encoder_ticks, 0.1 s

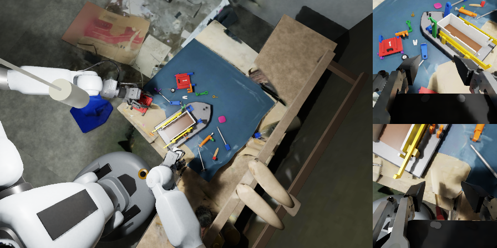R joints 23 58 -87 111 129 -23 56, 408 -46 81, 28 8 -96, 48 -87 7, 62. L joints 13 -8 51 -108 -61 8 13, 463 259 140, 55 -53 -65, -70 -71 -2, 59. Camera 463 -40 1087, 8 11 -99, 81 -59 0
2310,2710,1057,3313,3520,1788,2681,62,2201,1961,2625,817,1360,2136,2195,59

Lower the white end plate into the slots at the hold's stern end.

2340,2680,1019,3343,3479,1749,2634,63,2201,1961,2625,817,1360,2136,2195,60
